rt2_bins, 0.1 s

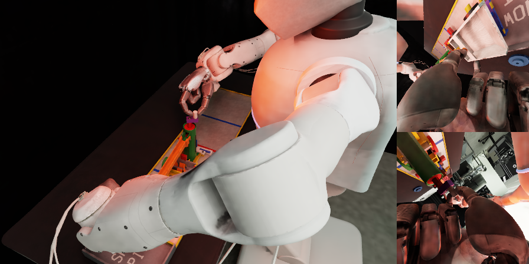R 351 56 217, -34 68 -65, -90 -45 0, 12, tips -48 -82 193, -46 -103 194, -28 -77 96, -8 -81 90, 9 -89 81. L 396 383 151, -19 -38 -90, 98 -8 -18, 28, tips -52 75 195, -52 112 195, -29 79 95, -10 81 91, 9 87 82. Camera 94 682 765, 27 -68 -68, -93 -36 0

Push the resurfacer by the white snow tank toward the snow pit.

0 128 132 128 128 128 128 255 128 128 128 128 128 128 128 128 128 128 128 128 128 128 128 128 128 128 128 128 128 181 128 128 128 128 128 128 128 128 128 128 128 128 128 128 128
